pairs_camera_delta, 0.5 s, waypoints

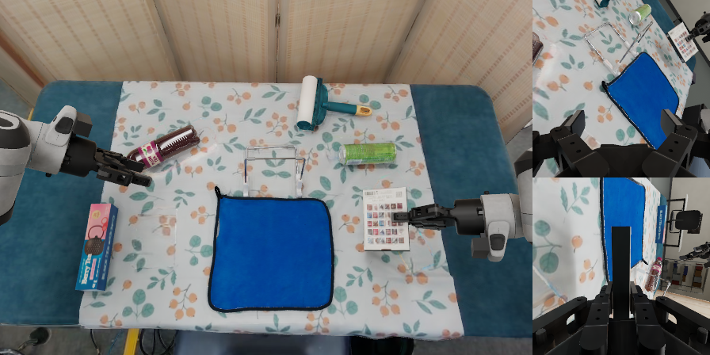R 305 93 753, -88 9 47, -46 -36 -81, 17. L -268 -7 731, 78 26 57, 48 34 -81, 85. Camera 853, -1 -39 -92

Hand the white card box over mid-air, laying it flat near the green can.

R: position x=+38 y=+25 z=+63 rotation rx=-2.4 ry=+2.2 rz=-2.5 grip=-17 | L: position x=-84 y=-78 z=+83 rotation rx=+22.0 ry=-18.4 rz=+17.7 grip=-1
